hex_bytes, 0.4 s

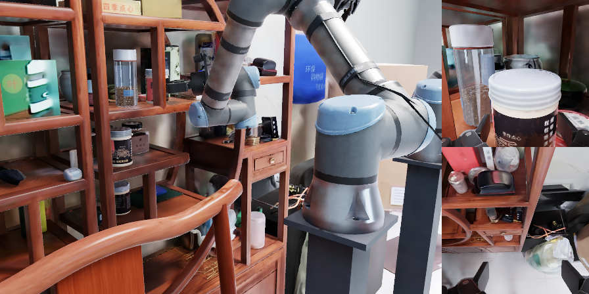R 408 -104 1458, -35 87 34, 68 -1 73, 88. L -205 106 1220, -99 11 -5, -5 0 100, 84. Camera 311, 0 23 97, 100 0 0

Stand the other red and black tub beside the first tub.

8008008008008008000008027F78007E37FE801802
